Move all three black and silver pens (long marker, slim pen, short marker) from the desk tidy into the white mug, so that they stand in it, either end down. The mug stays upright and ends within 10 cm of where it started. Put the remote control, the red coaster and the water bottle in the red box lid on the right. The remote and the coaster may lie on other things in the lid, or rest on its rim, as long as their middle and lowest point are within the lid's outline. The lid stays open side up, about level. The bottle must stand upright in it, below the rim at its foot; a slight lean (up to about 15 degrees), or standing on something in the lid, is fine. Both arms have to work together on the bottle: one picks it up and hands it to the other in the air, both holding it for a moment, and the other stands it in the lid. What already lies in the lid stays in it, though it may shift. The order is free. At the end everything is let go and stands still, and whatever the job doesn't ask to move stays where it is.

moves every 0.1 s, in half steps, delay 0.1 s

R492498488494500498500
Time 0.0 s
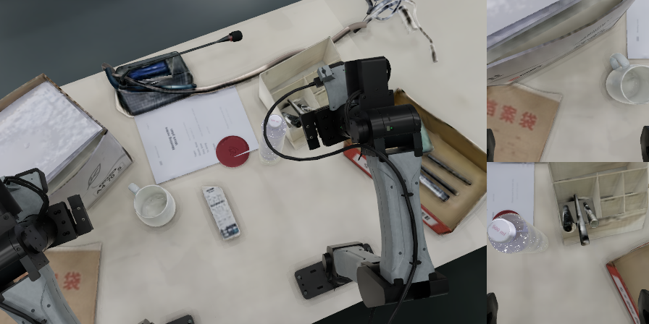C572 R542690337483588544593500537098 L413695293485590540594500535098

R486496477489500495500
R469508475485500494500
R456512482488502493500
R449524482486504492500
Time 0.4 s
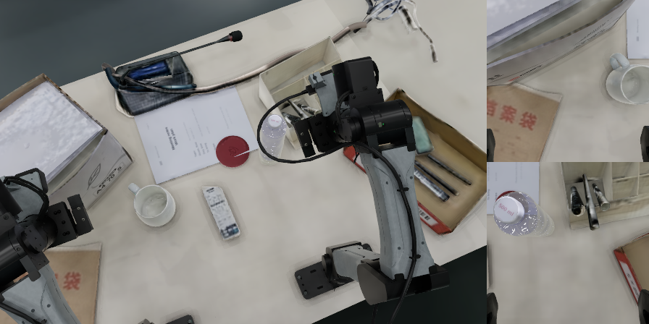C572 R538693333485593534592501539098 L413695293485590540594500535098

R450534480482508491500
R453544479480508492500
R453552477480510492500
R451556476481508492500
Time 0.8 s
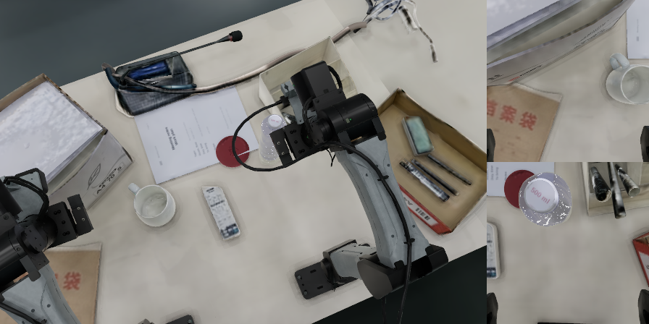C572 R529699329489597523591501541098 L413695293485590540594500535098

R450554475484508491500
R449554477488508493493
R447554481489508495493
R448554479491508496492
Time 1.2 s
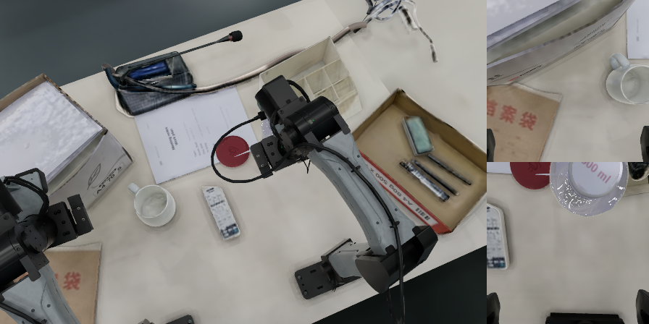C572 R520709324493599512591501541094 L413695293485590540594500535098

R446554478491506496495
R445554476493506497493
R444556477493506497495
R445556476493506497493
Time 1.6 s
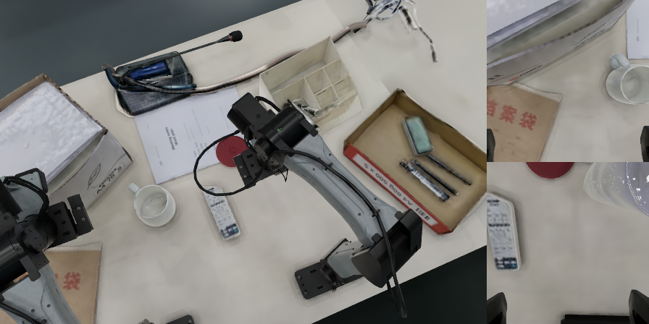C572 R511718320496600507591501541084 L413695293485590540594500535098

R445556476493506497495
R444556473493506497495
R444556473493504497500
R443558470492504499500
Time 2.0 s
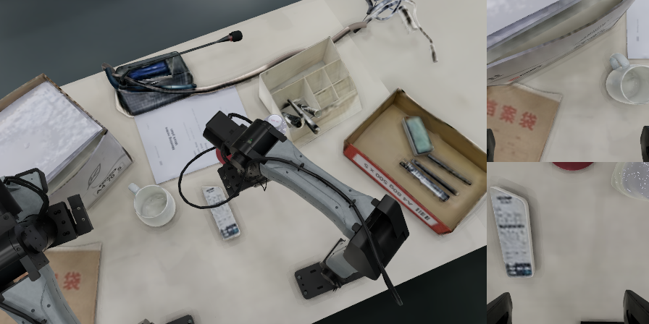C572 R503728316499600503591500541077 L413695293485590540594500535098

R443558470492504499500
R442558468492504499500
R446554469492504499500
R460538475492504499500
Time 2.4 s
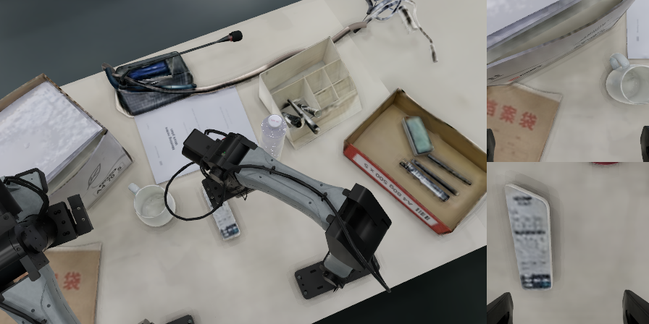C572 R494737313501600501591499542077 L413695293485590540594500535098

R470534479494504500500
R470530484495504502500
R471532482
R474530483
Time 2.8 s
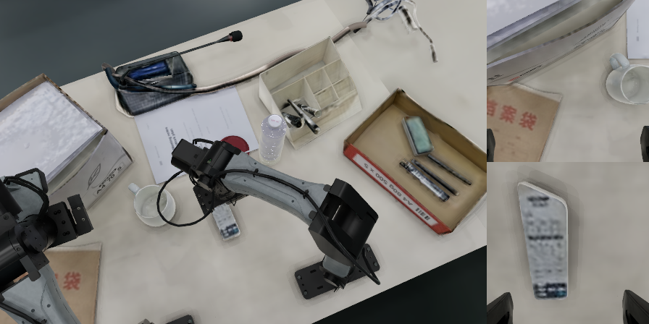C572 R489743311502600499591499541077 L413695293485590540594500535098

R482522486
R486518488
R487518490
R487522490
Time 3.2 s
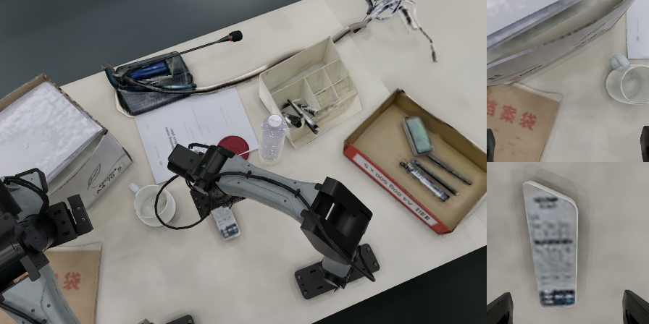C572 R488746310502600498592499540077 L413695293485590540594500535098

R489524489
R489522489
R489518489
R489512491
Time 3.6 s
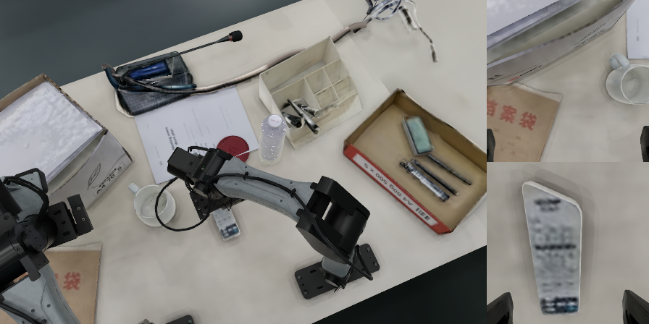C572 R487749309502600498592499540077 L413695293485590540594500535098

R490508492
R490506492
R490506492
R490506492
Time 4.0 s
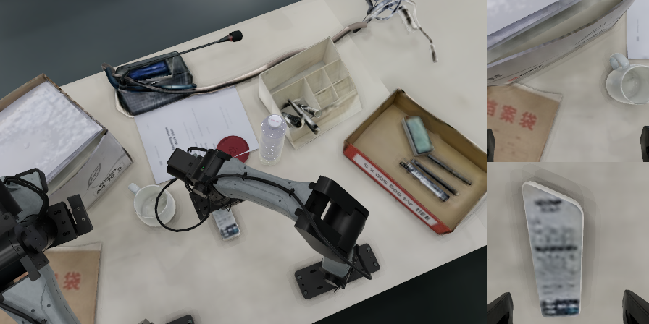C572 R487750309502600498592499540077 L413695293485590540594500535098

R494504493
R497502497
R499500497
R498500499
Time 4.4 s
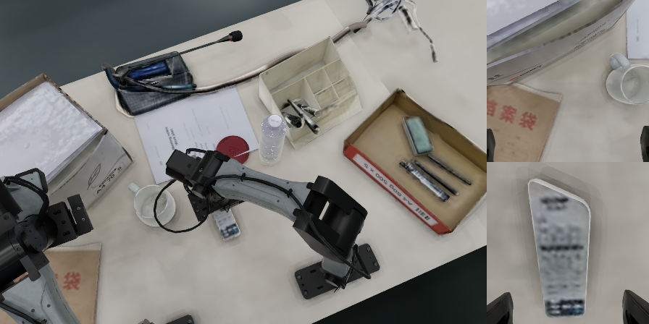C572 R486750308501600497592500540077 L413695293485590540594500535098

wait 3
R498518499
R497534497
R500556494
R503566493
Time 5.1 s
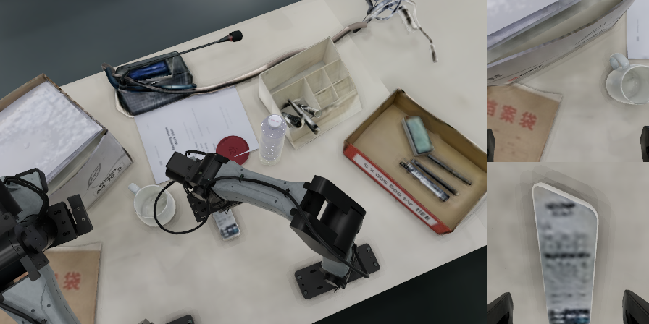C572 R485754308500600498592501540077 L413695293485590540594500535098

R504564495
R506556496
R505532498499500497494
R505512498499500497494
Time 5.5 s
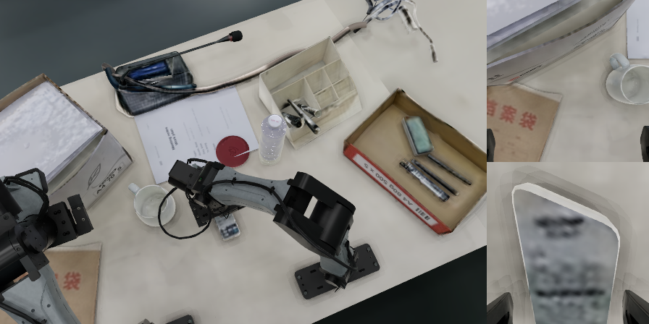C572 R485764308501600497592500540075 L413695293485590540594500535098

R502500501498500499488
R500498500500500500488
R500498500500500500488
R500498500500500500488
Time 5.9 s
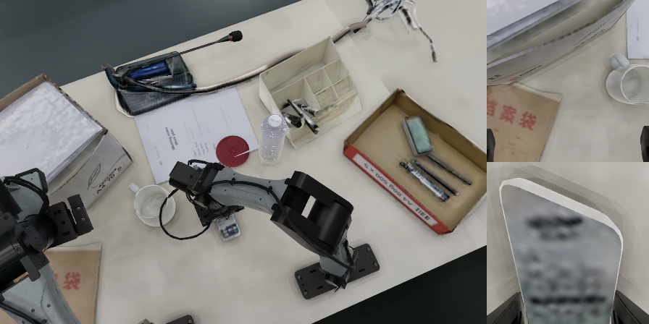C572 R485765307501600497592500540060 L413695293485590540594500535098

R499498502500500500488
R499498502500500500488
R499498502500500500488
R499498502500500500488
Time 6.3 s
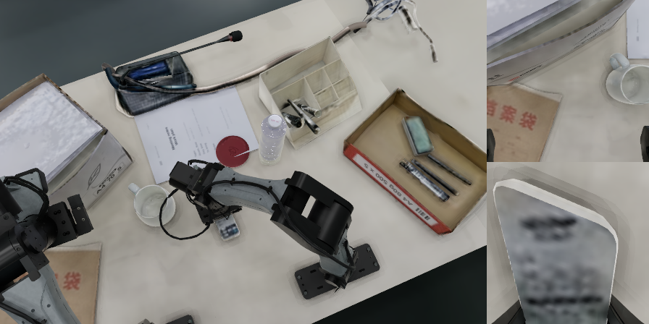C572 R485765307501600497592500540048 L413695293485590540594500535098

R499498502500500500494
R497498501500500500494
R497470503502500501494
R497440503502500501504
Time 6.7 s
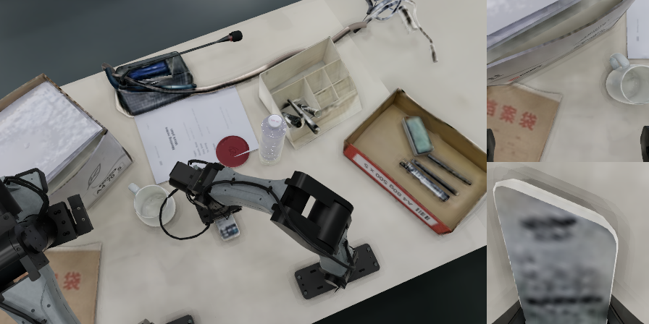C572 R485765307502600496592500540047 L413695293485590540594500535098

R517426505506506507500
R525420512512512518500
R525432512511510520500
R551452508509514515500
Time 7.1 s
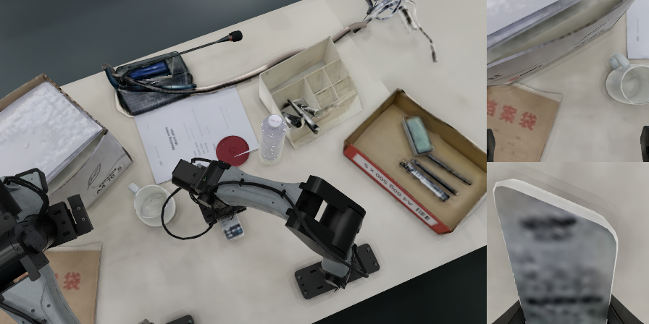C572 R489757306500600497592501539047 L413695293485590540594500535098

R569468504509518510500
R585468504511522511500
R582462510511522515500
R583466514512522513500
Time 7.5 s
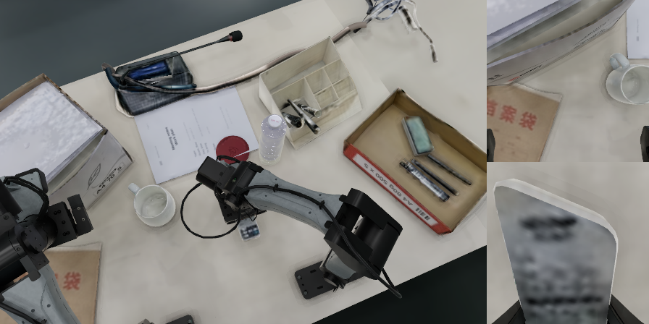C572 R501753306496600500595504530047 L413695293485590540594500535098

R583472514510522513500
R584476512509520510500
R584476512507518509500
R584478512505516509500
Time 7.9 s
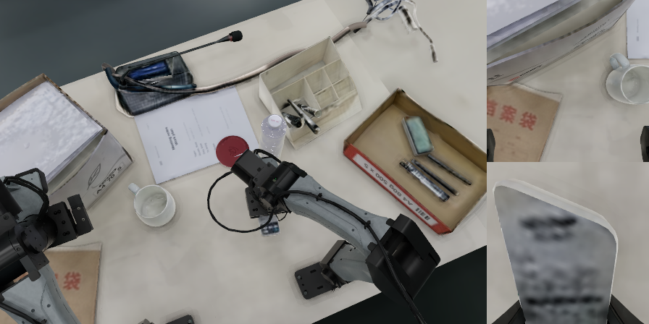C572 R514749308490599506598509516047 L413695293485590540594500535098

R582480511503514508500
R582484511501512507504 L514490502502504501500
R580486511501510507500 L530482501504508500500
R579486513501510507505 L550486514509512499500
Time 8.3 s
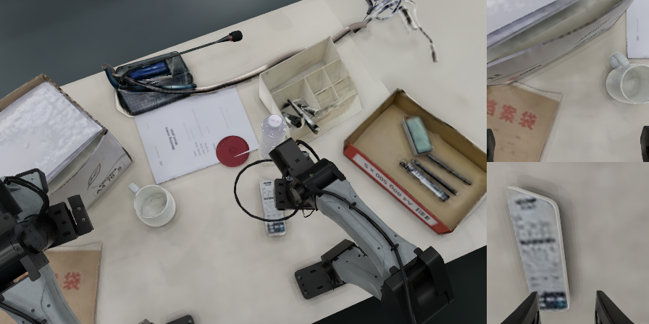C572 R529745311488599508599512502039 L414695292485591540594500535098

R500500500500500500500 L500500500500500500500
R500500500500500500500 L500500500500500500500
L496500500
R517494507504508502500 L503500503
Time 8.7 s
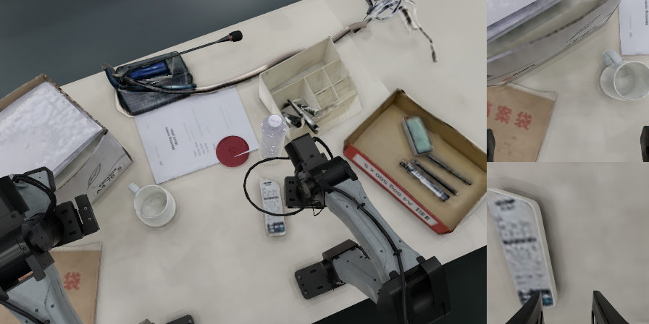C572 R533745311487599506599513499035 L416695293487591540595500532098

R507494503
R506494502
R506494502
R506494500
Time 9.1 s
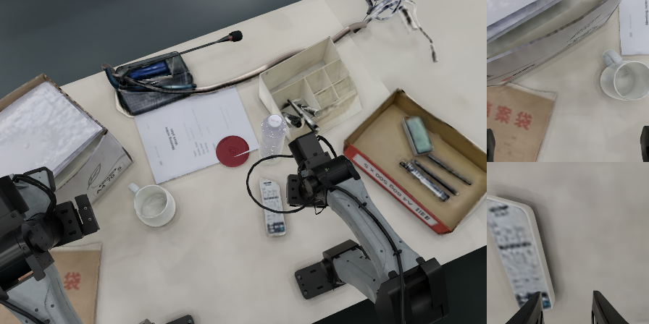C572 R534745312487599507599513496035 L416695293487591540595500532098

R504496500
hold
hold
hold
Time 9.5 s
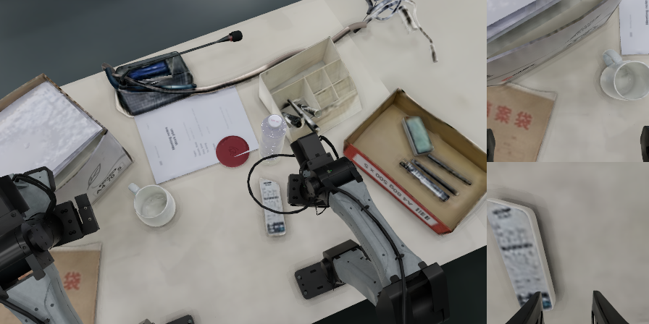C572 R534744312486599509599514496035 L416695293487591540595499532098

hold
R484508496500494494514
R466514493502490490511
R454520490503488486522
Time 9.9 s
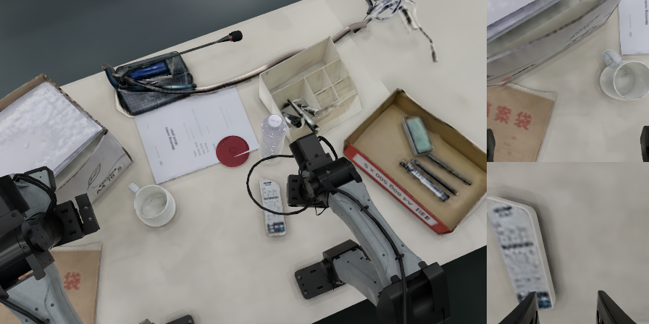C572 R533745311487599508599513499044 L416695293487591540595499532098

R457520495506494485517
R465518497506498485509
R474516500505500487500
R477512504506502490513
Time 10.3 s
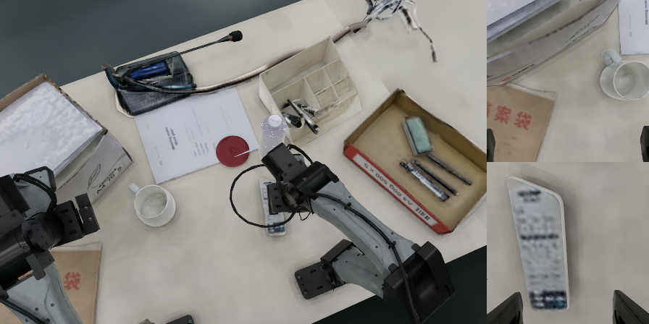C572 R525747309492599508599507509063 L416695293487591540595499532098

R480508507506502491513
R480506507507502492506
R479504509507500494500
R477502508509500495500
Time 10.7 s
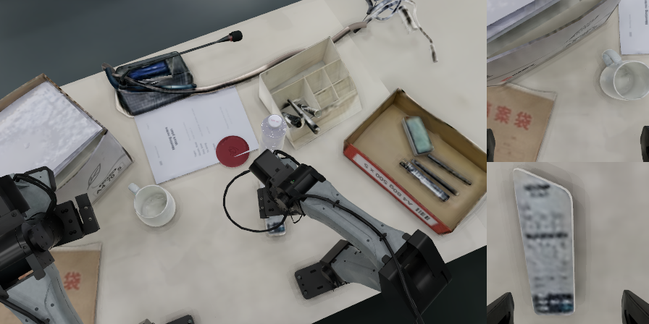C572 R523750308496600508599503511076 L416695293487591540595499532098

R477500510509500495500
R480498511508500497500
R485494516507502499500
R487492516508502501500
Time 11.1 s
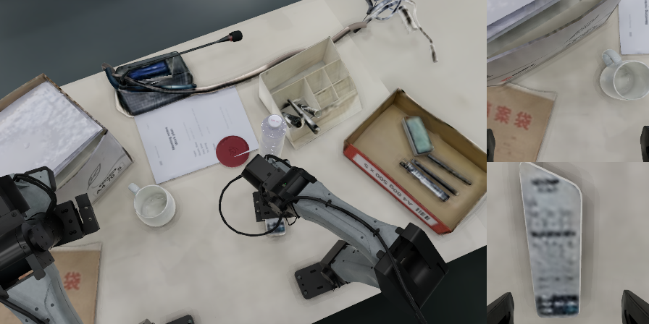C572 R521751307499600509599500513076 L416695293487591540595499532098

R485490516508502501500
R485490516506502500500
R486490514506502500500
R488490514506502502500
